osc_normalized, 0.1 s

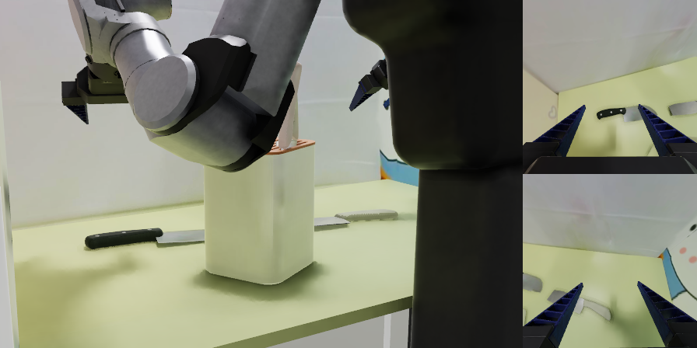R 435 -220 224, 79 13 -60, 16 -99 1, 103. L 441 305 228, 78 -25 -57, -29 -96 1, 103. Camera -578 635 337, 85 -50 -19, -51 -86 0

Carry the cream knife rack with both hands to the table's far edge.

[-0.069, 0.047, -0.012, 0.029, -0.003, 0.053, -0.22, -0.011, -0.043, -0.022, -0.094, 0.040, -0.016, -0.55]
